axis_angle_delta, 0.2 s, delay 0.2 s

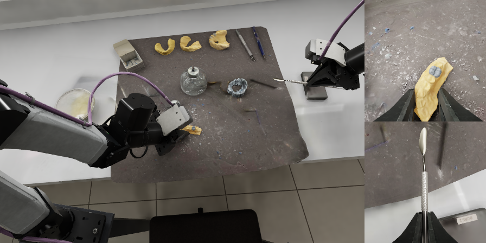R 426 -259 82, 3 50 -87, 99 -13 -5, 5. L 277 68 15, 43 -63 -64, -83 -56 0, 22. Camera 53 -2 566, 41 12 -90, 15 -99 -7

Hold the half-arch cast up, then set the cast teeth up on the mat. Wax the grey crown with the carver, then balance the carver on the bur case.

right position: 3.0 -3.1 -0.8; rotation: 0.41 -0.53 0.75 5.8; gripper: 0.0
left position: -0.2 0.2 -0.4; rotation: 0.83 0.51 0.25 1.6; gripper: 0.0
